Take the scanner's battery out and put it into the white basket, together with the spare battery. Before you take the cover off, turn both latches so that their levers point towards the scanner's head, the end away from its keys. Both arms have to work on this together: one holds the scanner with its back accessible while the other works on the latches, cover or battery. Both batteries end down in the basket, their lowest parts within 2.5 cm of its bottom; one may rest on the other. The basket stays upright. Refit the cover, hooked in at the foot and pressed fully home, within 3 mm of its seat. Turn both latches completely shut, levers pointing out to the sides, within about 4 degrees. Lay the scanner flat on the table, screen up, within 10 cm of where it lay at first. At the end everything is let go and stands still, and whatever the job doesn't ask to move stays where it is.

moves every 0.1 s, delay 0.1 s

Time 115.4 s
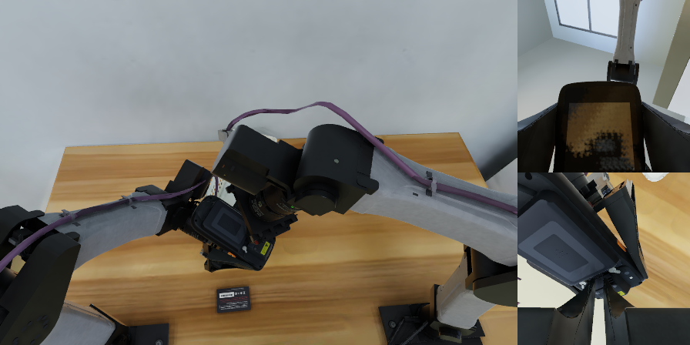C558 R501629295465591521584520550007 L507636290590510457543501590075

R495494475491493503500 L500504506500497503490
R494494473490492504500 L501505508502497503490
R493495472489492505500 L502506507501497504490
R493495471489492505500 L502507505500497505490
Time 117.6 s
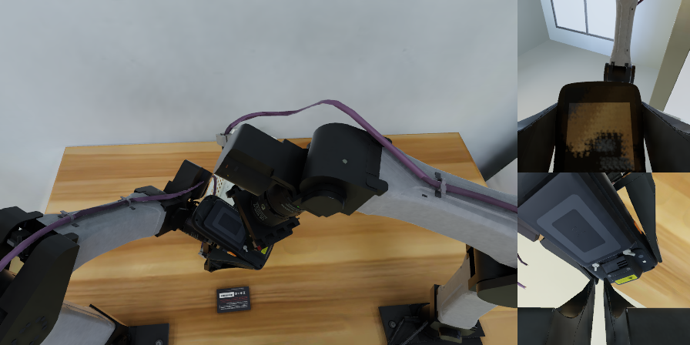C558 R501627290462591513580526553008 L507637291590512458542503591075

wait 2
R501501501504494499500
R501501502508488499500
R503502505514476499500
R506501506520466498500
R508499505522464498500
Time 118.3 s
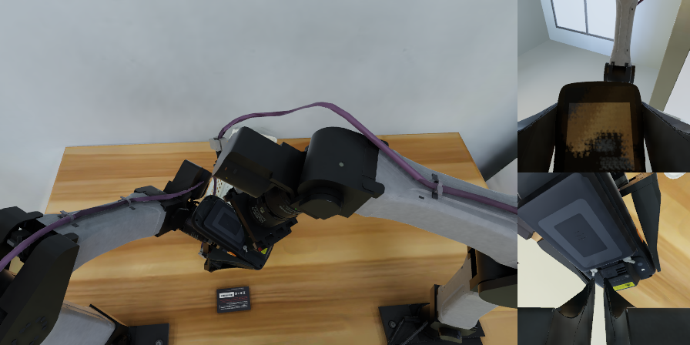C558 R500629291460590514573523564008 L507637291590512458542503591075

R507498505522466498500
R506498505518473497500
R505499506514479497500
R503499505510486498500
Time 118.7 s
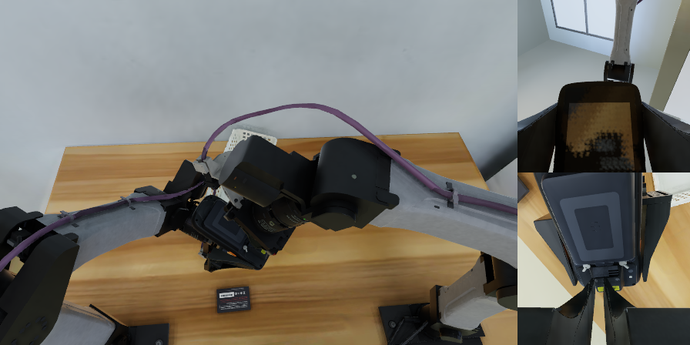C558 R502628292455588516551510586008 L507637291590512458542503591075

R503499503507491498500
R502498502505495499500
R502497501504497500500
R502497501503497500500
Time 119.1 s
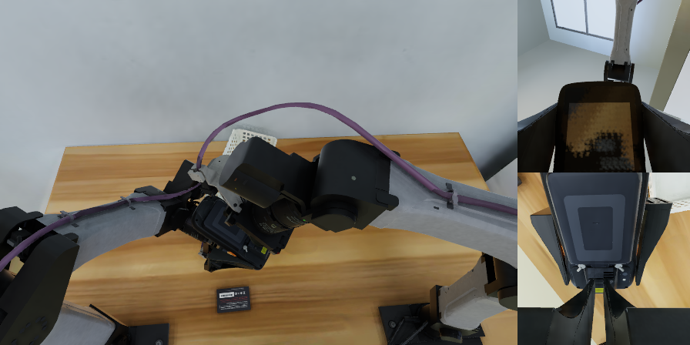C558 R502629292455588516544506590008 L507637291590512458542503591075

R501497501503498500500
R500498501503498500500
hold
hold
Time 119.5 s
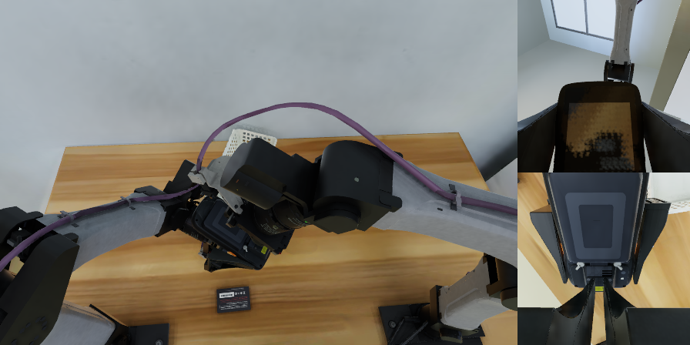C558 R503629292455587517542504591008 L507637291590512458542503591075

hold
hold
hold
R499501500500500500540
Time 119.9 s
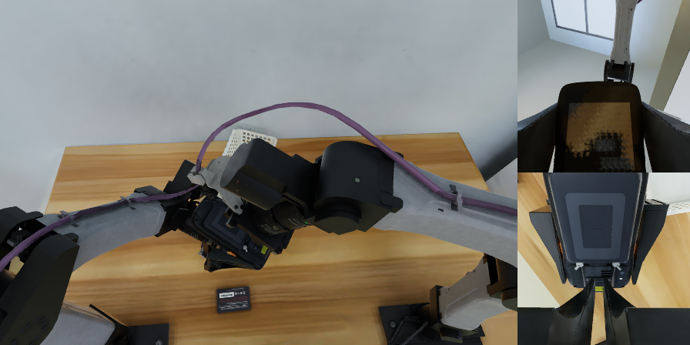C558 R503628293455587518542503591008 L507637291590512458542503591075

R498503500500500500540
R497505501500500500533
R497507501500500499512
R498507501500500499506
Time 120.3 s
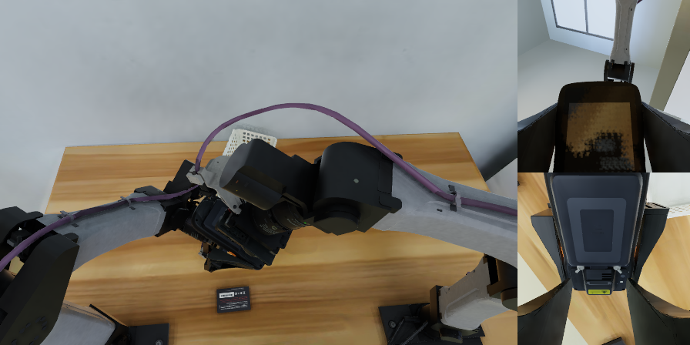C558 R502629293454587518542503591056 L507637291590512458542503591075

R497508501
R497510501
R497510501
R498510501
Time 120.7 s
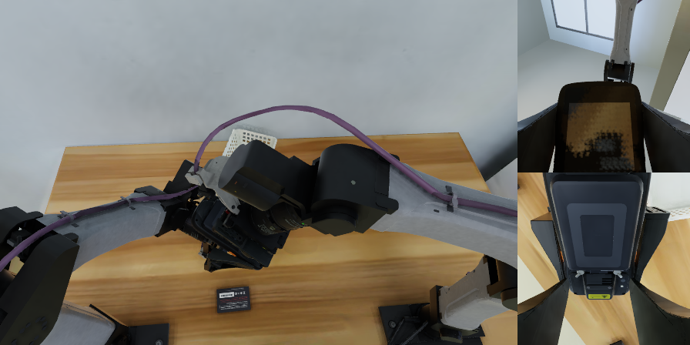C558 R501629293453586519542503591059 L507637291590512458542503591075

R499509501
R499508500
R499507500
R499507500
R499507500
R499507500
R499507500
R499506500
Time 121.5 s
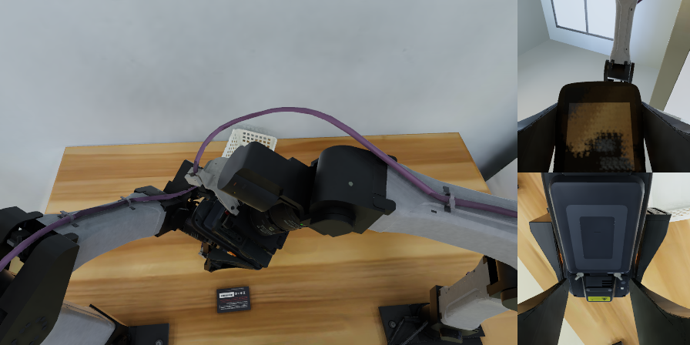C558 R501630293453586519542503591059 L507637291590512458542503591075

R499504500
hold
hold
R500500500500500500495
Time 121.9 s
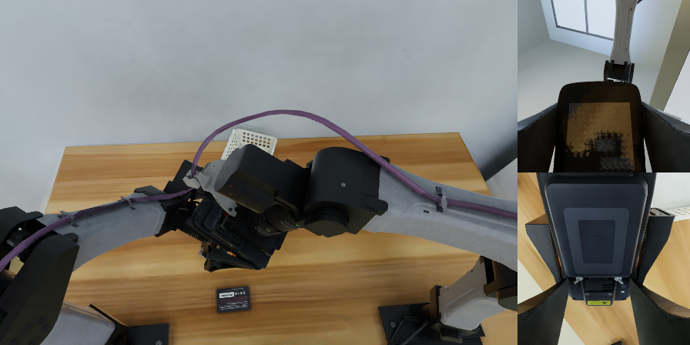C558 R500631293454587518542503591059 L507637291590512458542503591075

R500500500500500500495
R500500500500500500490
R500500500500500500490
R500500500500500500490
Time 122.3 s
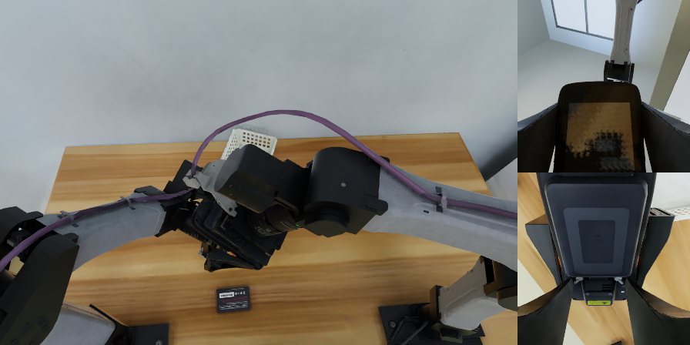C558 R500631293454587518542503591049 L507637291590512458542503591075

R500500500500501500491
R500499500500501500493
hold
hold
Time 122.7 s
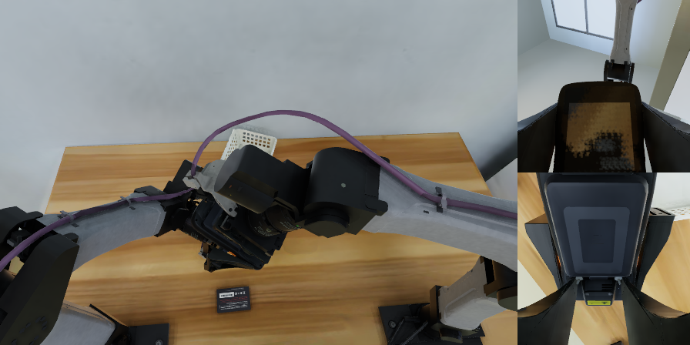C558 R500632293454587519542502591043 L507637291590512458542503591075

hold
R500499500500500500506
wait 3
R501496500500500500524
R503492499500500500524
R502488499500500501515
R501484500
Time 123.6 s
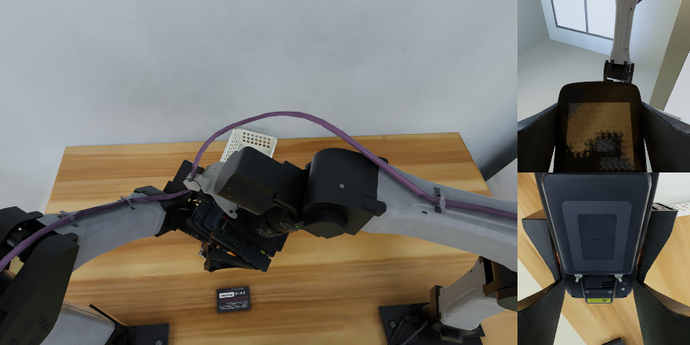C558 R502632293457588518542502591066 L507637291590512458542503591075

R496483503502500505500
R491485505502500507500
R484483508504500510500
R479480510505500512500
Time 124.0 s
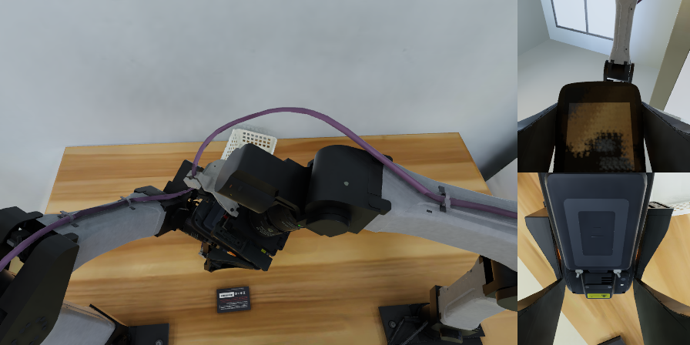C558 R501630293455587519542502591066 L507637291590512458542503591075

R481481511505500511500
R482482510505500510500
R486484509504500508500
R489486508503500507500
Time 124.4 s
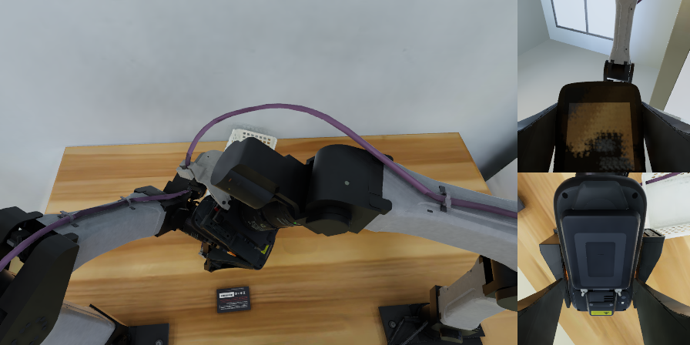C558 R495627295447582522542502591066 L507637291590512458542503591075

R493488506502500505500
R495489505502500504500
R496490505502499504500
R496489505502499504500
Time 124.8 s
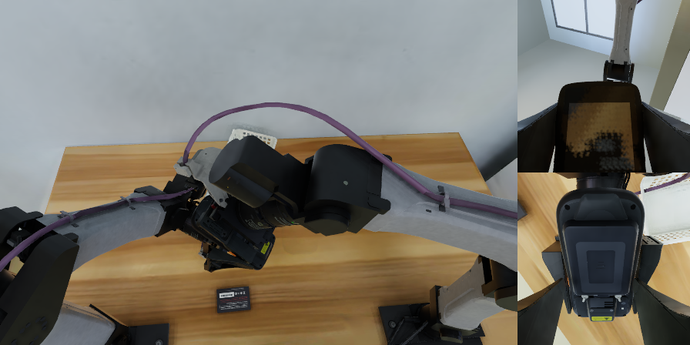C558 R494627296446581523543502590066 L507637291590512458542503591075

R496490504502499504500
R497490504501499503500
R498491503501499503500
R498492502
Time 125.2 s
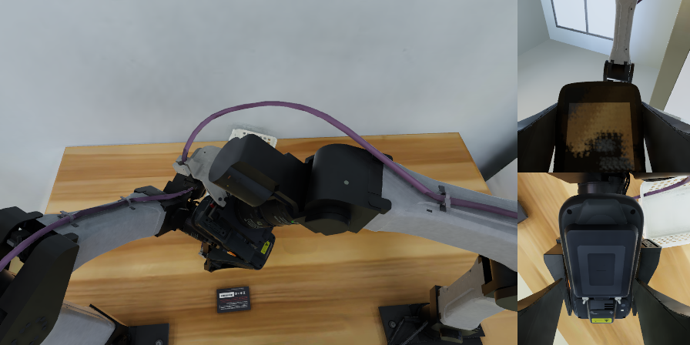C558 R493626296444579524542502591066 L507637291590512458542503591075

R500496500
R500497500
R500497500
R500497500
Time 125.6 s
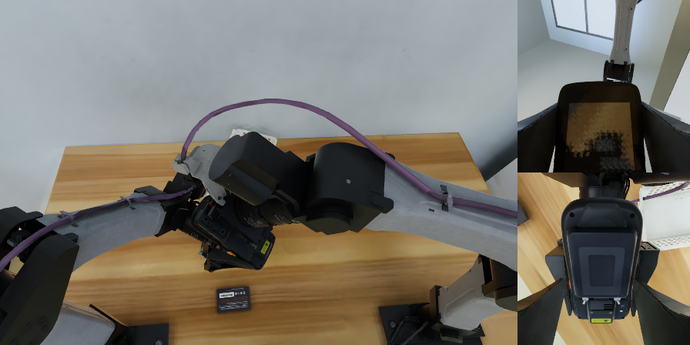C558 R493625296443579524541502591066 L507637291590512458542503591075

R501498500
R501497500
R501498500
R501498500
R501498500
R501498499
R501498499
R501498499
R499500500500501500507
R498503502500501500507
R497505503
R497508504
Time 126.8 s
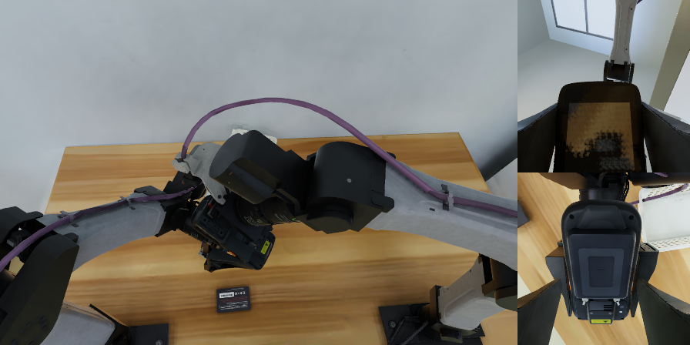C558 R492624297442578524541502591073 L507637291590512458542503591075

R498509503
R500510501
R501511500499501497500
R501511500499501497500
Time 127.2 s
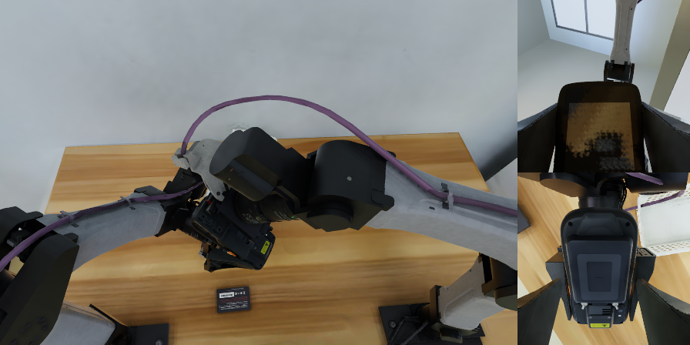C558 R491624298441577525542503591073 L507637291590512458542503591075

R501511500499501497500
R501511500499500497500
R501511500
R501511500
R501510500
R500508500
R499506500
R499506500
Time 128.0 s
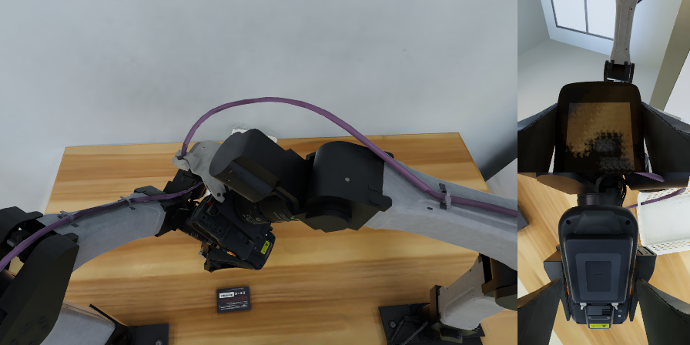C558 R492625298442578525542502591073 L507637291590512458542503591075

R500505500
R500503500
hold
R500500500500500500460
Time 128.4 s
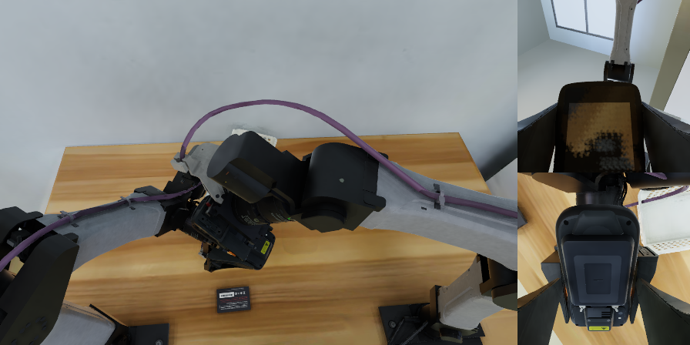C558 R492626298443579524542502591073 L507637291590512458542503591075

R500500499500500500460
R500500500500500500460
R500500500500500500460
R500500500500500500460
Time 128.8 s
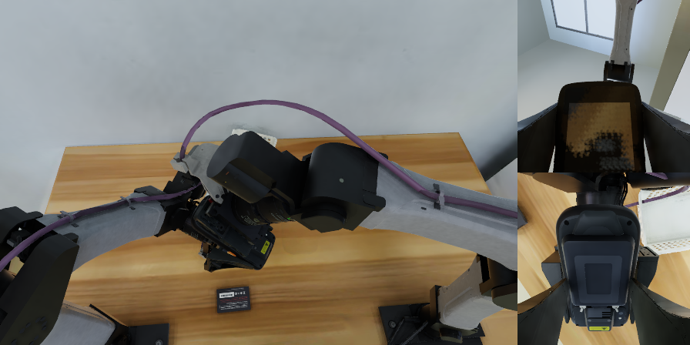C558 R492626298443579524542502591059 L507637291590512458542503591075

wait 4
R501499500499500497490
R501497499497500494490
R501495499496500493490
R500493499496499493490
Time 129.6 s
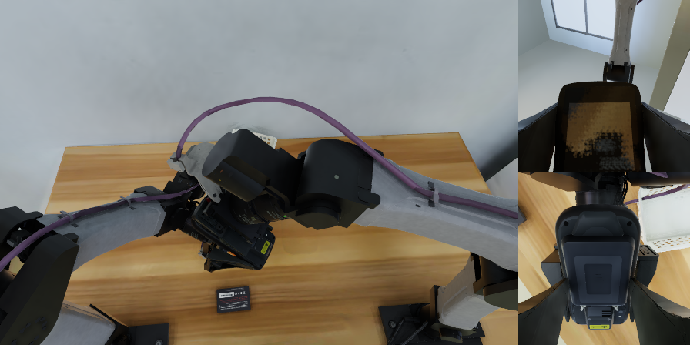C558 R492626298446581523542502591059 L507637291590512458542503591075

R501491499497499494490
R502489499497499495490
R503487499
R503485498
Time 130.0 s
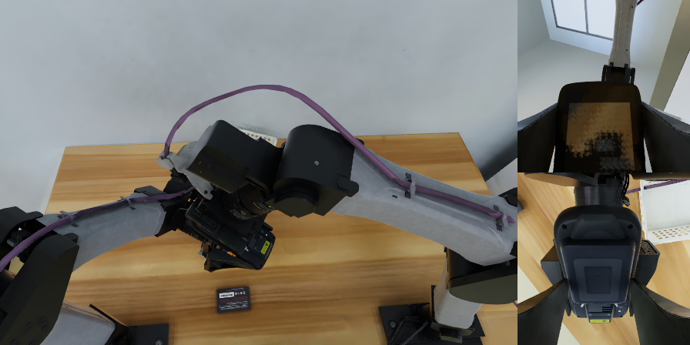C558 R492626297454586520542502591060 L507637291590512458542502591075

R505483498
R506481497
R507479497
R509476497
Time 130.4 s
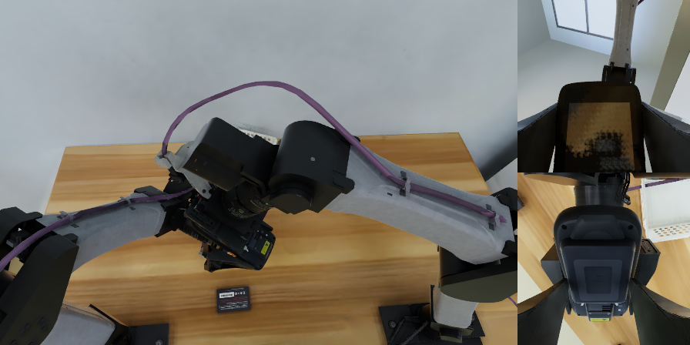C558 R492626297455587518542502591060 L507637291590512458542502591075

R511473496501500503490
R512470496502500503490 L500501502
R511472497502500503490 L499501502
R507477498502500504490 L499500502
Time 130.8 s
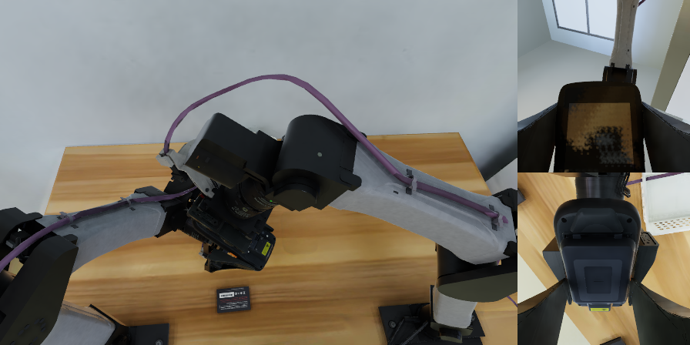C558 R494624296457589517542503591060 L507637290590512458542502591075

R501479499502499506490
R501480499502500506490
R501480499503500506490
R502480500503500505490
R502480499502500505490
R502483500502500505490
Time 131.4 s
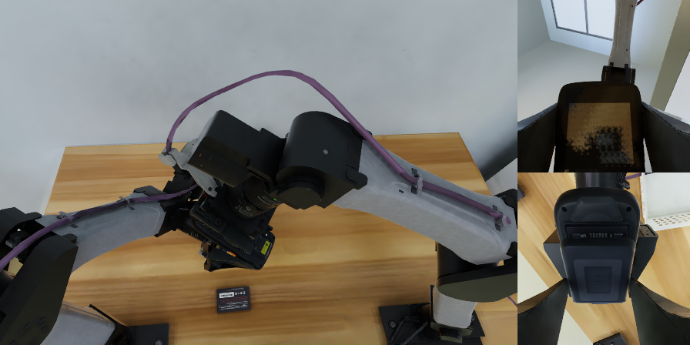C558 R495622296457588517542503591060 L507637291590512459541502591075

R502489499502500503490
R501496500
R499502501
R499504502
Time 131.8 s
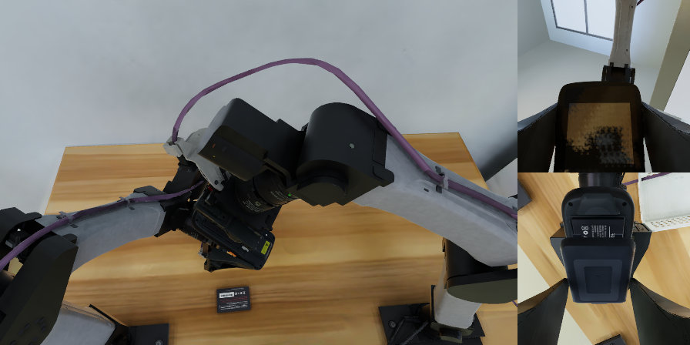C558 R496618296453586519542503591060 L507637291590512459541502591075

R499504502
R499504501
R499504500
R499504500
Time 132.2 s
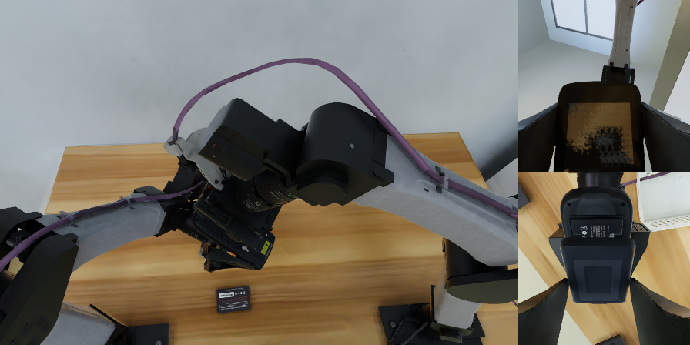C558 R496617296453586519542503591060 L507637291590512458542503591075

R499504500
R500504500
R500504500
R510502502499500497490
R520499503498500496490
R541507509496499492490
R558514515495499489490
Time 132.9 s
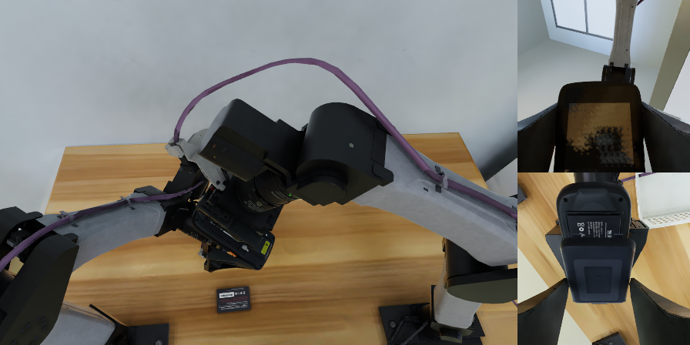C558 R498619297456588519543502590059 L507637291590512458542503591075

R567518518495499489490
R566522515494498490490
R558534511494496492490
R550543509495496493490
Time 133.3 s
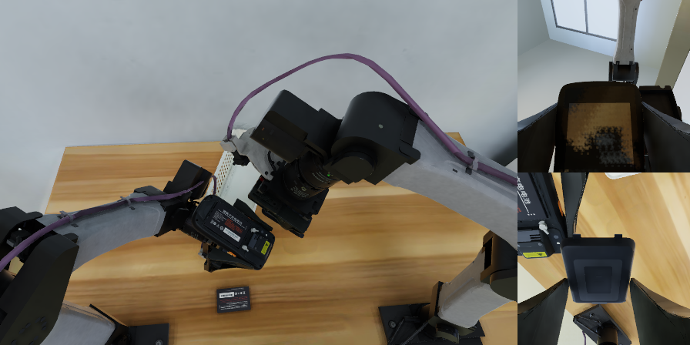C558 R520627305470594517546499589059 L507637291590512458542503591075

R542553504495495495490
R536558502495495496490
R533561500495496497490
R532562500496496497490
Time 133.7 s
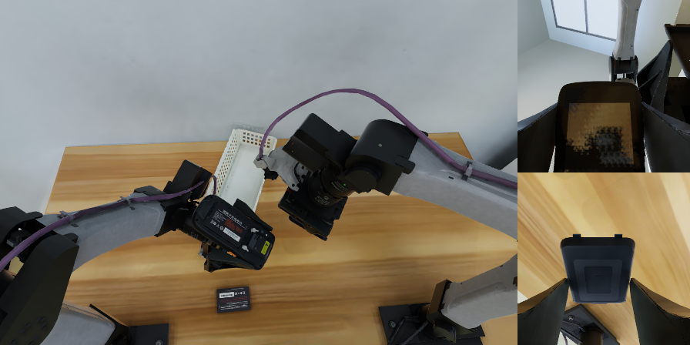C558 R533646310475596515546498589059 L507637291590512458542503591075

R529563498496497498490
R526564498496497498490
R518556495496497498490
R511549493496497499490
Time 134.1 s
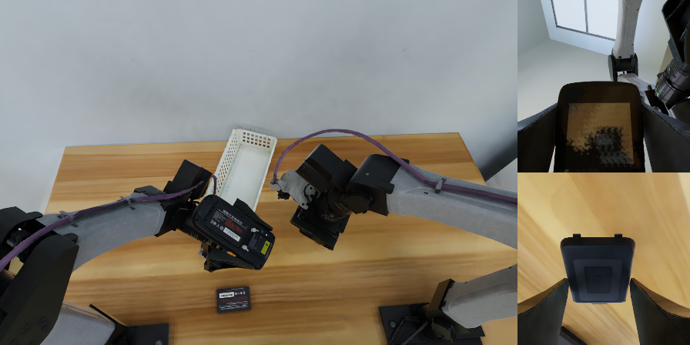C558 R541668312477596515545497589060 L507637291590512458542503591075

R506539492495497499490
R507533491494498498490
R505523492495499498490
R504516493495499499490
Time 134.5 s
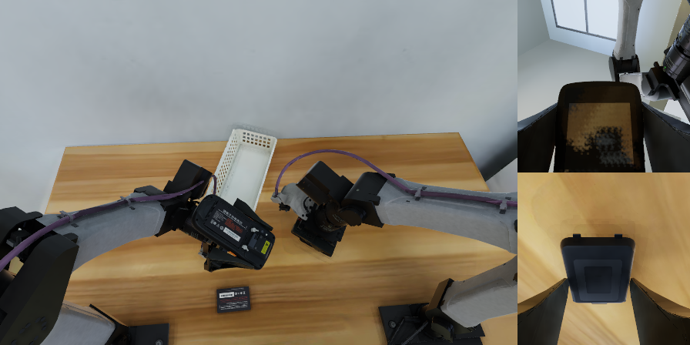C558 R543679312477596514544497590060 L507637291590512458542503591075

R504514493495499499490
R504514493495499499490
R504515492495499499490
R504515492495499499490
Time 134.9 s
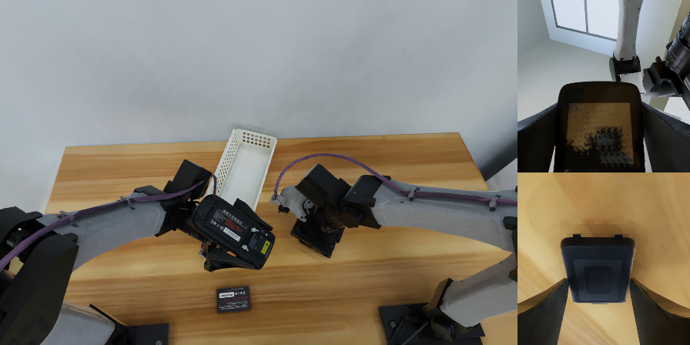C558 R543681312478596514544497590060 L507637291590512458542503591075

R504512492496499499490
R504509492496499499490
R504507493496499499490
R503507493496499500490
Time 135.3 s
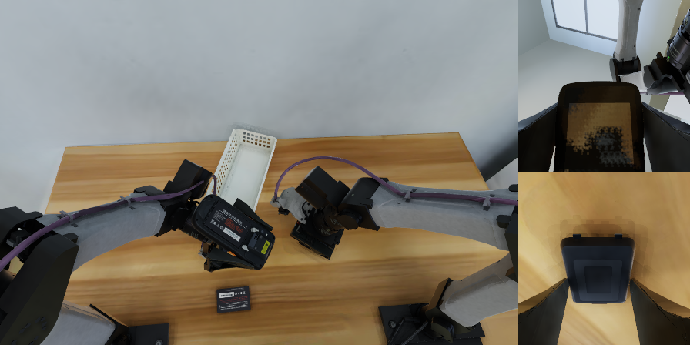C558 R543683312478596514543497590059 L507637291590512458542503591075

R503507493496499500490
R503507493496499499490
R503507493496499499490
R503506493496500499490
R503506494496500499490
R503506494496500499490
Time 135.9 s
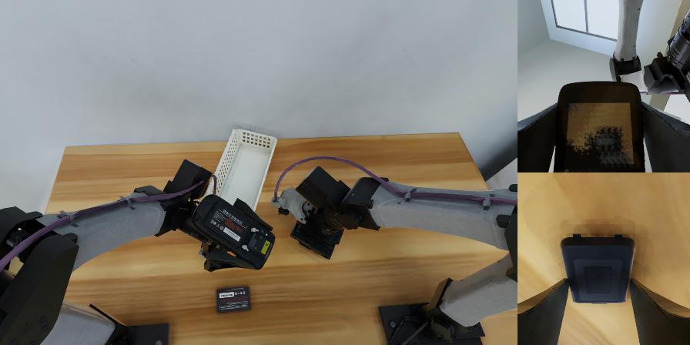C558 R543683312477596513543498590059 L507637291590512458542503591075

R503506494497500499490
R503506494497500499490
R503506494497500499490
R503505494497500498490
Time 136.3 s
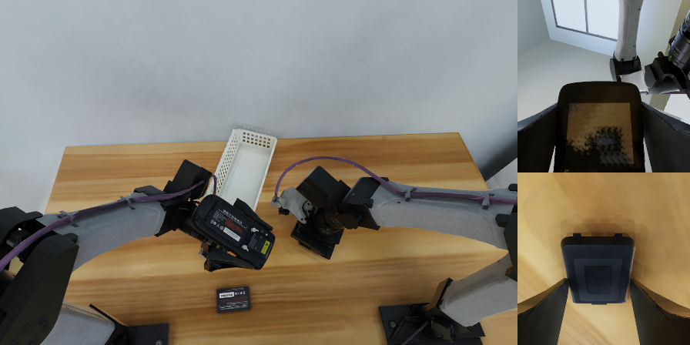C558 R543683312477596513543499590060 L507637291590512458542503591075

R503505494497500498490
R503505494497500498490
R503505494497500498490
R503505494
R503504494
R503504495
R503504495
R503503495
R503503495
R503503495
R503503496
R503503496
R503503496
R503503496
R503503496
R503503496
R503503496498500499514
R503503496498500499513
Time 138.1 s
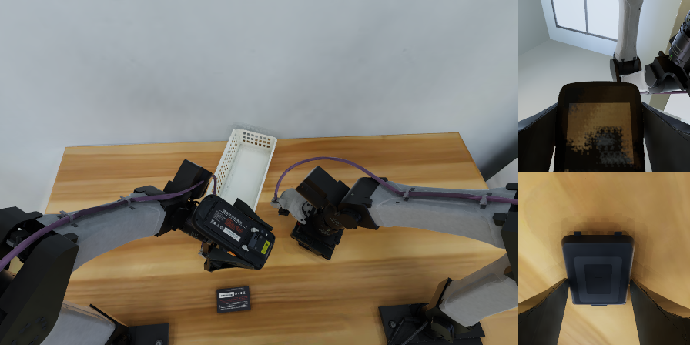C558 R543684311477597511542499591060 L507637291590512458542503591075

R503502496499501499511
hold
R502500501
R502500501
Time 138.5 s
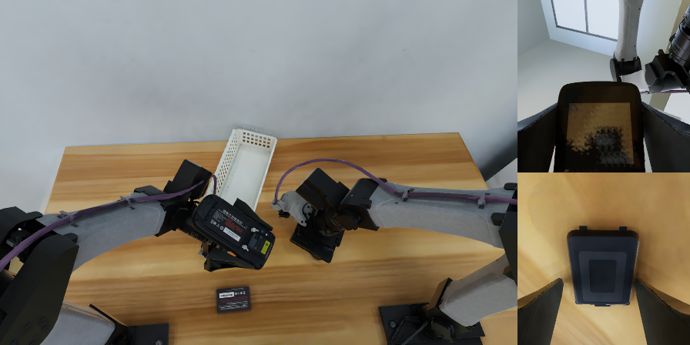C558 R543685310477597509542501591071 L507637291590512458542503591075

R502500501
R502500501
R502500501
R502500501
R502500502
R502500502
R502500501
R502500501
R502500501
R502500502
R502500501
R502500501
R502500501
R502494502
R502488502
R501484503
R498480504
R493468508504501503500
R489455512506501505500
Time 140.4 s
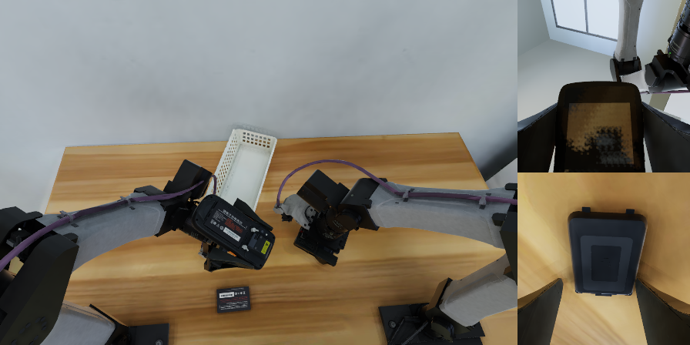C558 R547685307483599504542503591071 L507637291590512458542503591075

R475433515509501510500
R463416516512501514500
R455410512513502517500
R450412505513502518500
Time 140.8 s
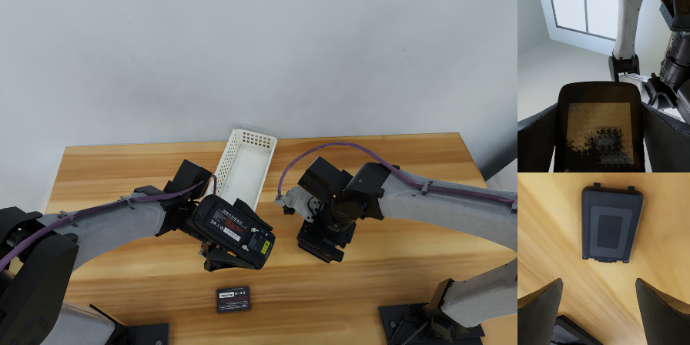C558 R545670306484599503542504591071 L507637291590512458542503591075

R451414500512502518500
R452415498511503518500
R451415497511504518500
R450417497511504518500
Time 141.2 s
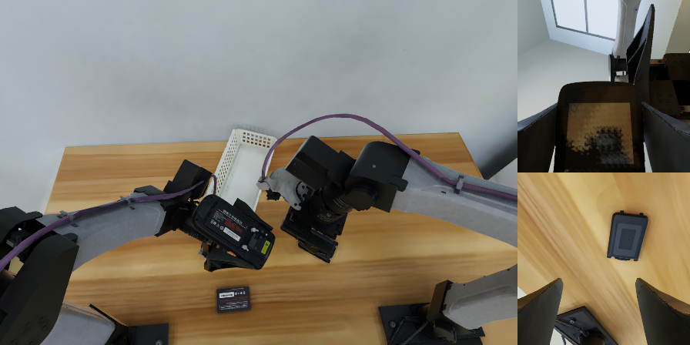C558 R532649303472596508540504592071 L507637291590512458542503591075

R446425497510505516500
R444434496509505513500
R439442497509506512500
R436445497509506511500
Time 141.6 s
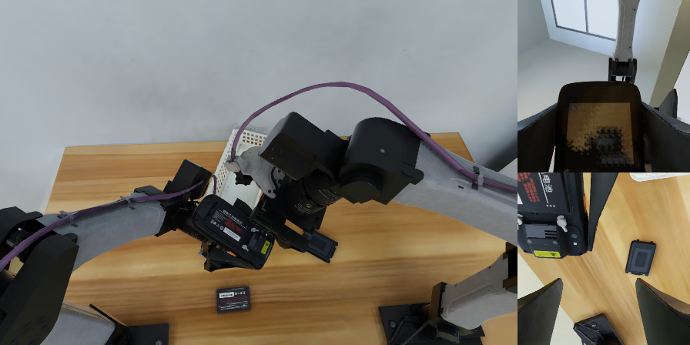C558 R514630299461591511538506592071 L507637291590512458542503591075

R442456500508506510500
R449466503508506511500
R468480506507506509500
R482487508507505508500
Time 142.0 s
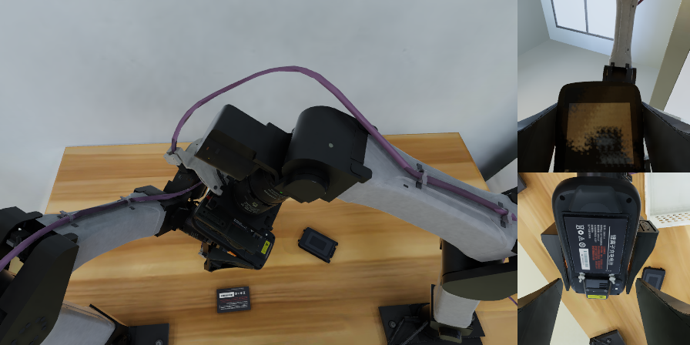C558 R496624296457589513539505592071 L507637291590512458542503591075

R491484508507505507500
R496484507506504506500
R499484505505503505500
R499484505505503505500
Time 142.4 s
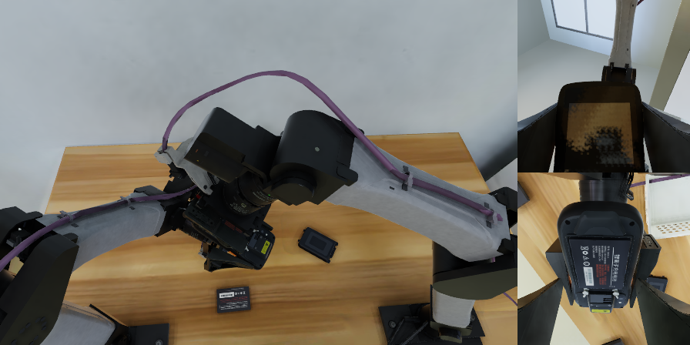C558 R492624297455588515540505591071 L507637291590512458542503591075

R499483505505503505500
R499483505505503505500
R499483504505503505500
R499484503504502504500
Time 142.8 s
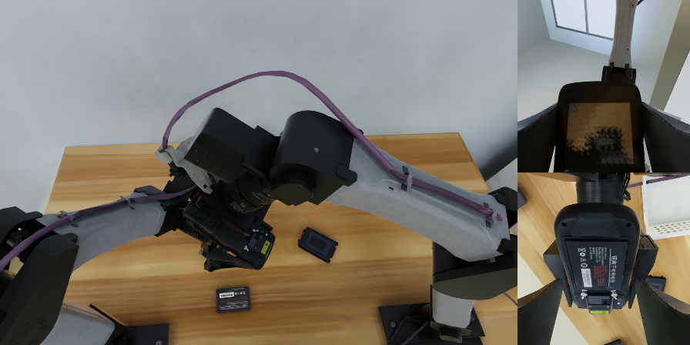C558 R492624298455588517542504591071 L507637291590512458542503591075

R500485501503501504500
R500486501502500504500
R501490500
R501492499
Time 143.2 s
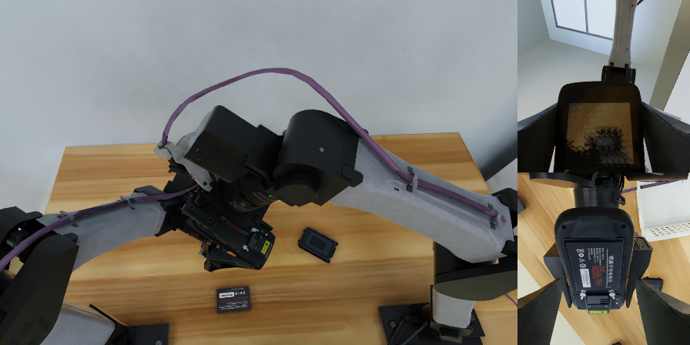C558 R492622298454587520543502590071 L507637291590512458542503591075

R501494499
R501497499
hold
hold
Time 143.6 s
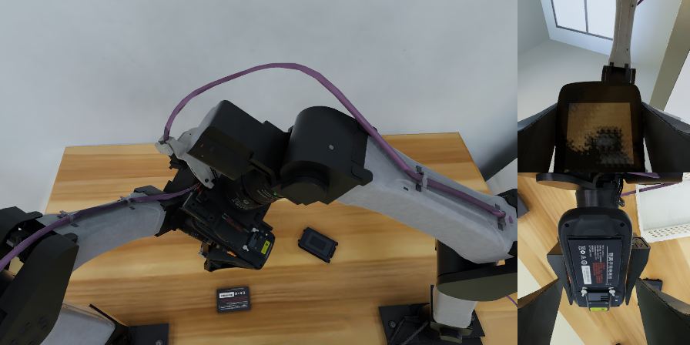C558 R492620298452585520543503590071 L507637291590512458542503591075

hold
R499504500500500500491
R498507500500500500491
R497509500501500500494
R499515499
